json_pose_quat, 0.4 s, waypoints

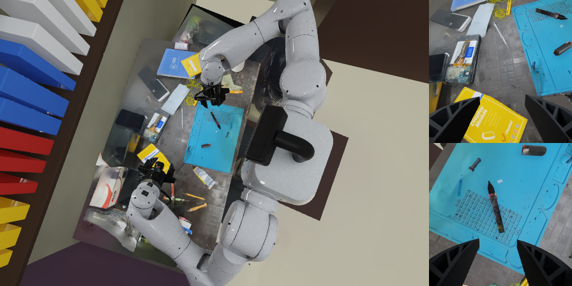R 274 -186 80, -14 27 -95, 81 58 4, 47. L 355 143 117, 17 -60 -78, -98 -5 -17, 65. Camera 126 130 1091, 6 -15 -99, -92 -40 0
{"right": {"position": [0.274, -0.186, 0.080], "rotation": [0.127, -0.449, -0.880, -0.088], "gripper": 0.047}, "left": {"position": [0.355, 0.143, 0.117], "rotation": [0.163, 0.666, -0.668, 0.288], "gripper": 0.065}}

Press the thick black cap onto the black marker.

{"right": {"position": [0.264, -0.163, 0.063], "rotation": [0.130, -0.363, -0.921, -0.058], "gripper": 0.035}, "left": {"position": [0.340, 0.119, 0.107], "rotation": [0.172, 0.610, -0.732, 0.252]}}
